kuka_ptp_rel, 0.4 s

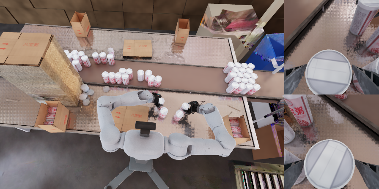R joints -47 -5 20 -87 53 6 44, 408 -352 100, 40 53 -75, 79 -61 0, 81. L joints 19 -65 4 -90 -72 35 0, 439 -126 100, 26 -62 -74, -92 -38 0, 81. Camera -159 10 1365, 46 3 -89, 9 -100 1

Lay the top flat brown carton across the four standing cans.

R: PTP_REL {A1 1.04, A2 1.73, A3 1.09, A4 -1.91, A5 0.41, A6 1.91, A7 1.04}
R: GRIP(82.6)
L: PTP_REL {A1 -1.30, A2 0.93, A3 -1.42, A4 -1.95, A5 -1.49, A6 2.13, A7 0.42}
L: GRIP(82.1)
